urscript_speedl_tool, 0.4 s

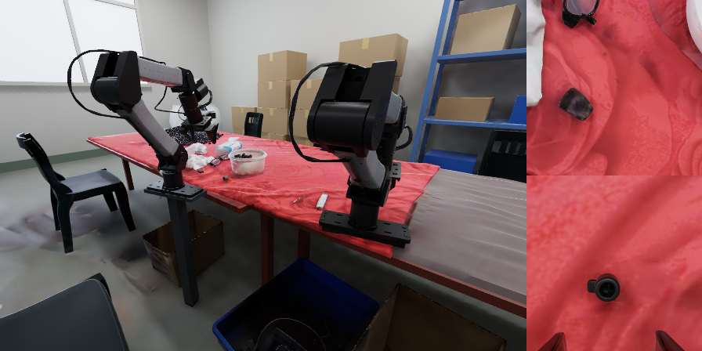R 321 271 609, 18 93 32, 89 -1 -45, 40. L -244 176 921, 13 92 38, 94 0 -33, 96. Camera 331, 0 34 94, 100 1 0

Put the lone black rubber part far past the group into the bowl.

speedl(in_tool([-0.001, 0.004, -0.002, -0.03, 0.01, 0.01]), a=5) # right
rq_move(148) # right
speedl(in_tool([0.000, 0.000, 0.000, 0.00, 0.00, 0.00]), a=5) # left
rq_move(5) # left
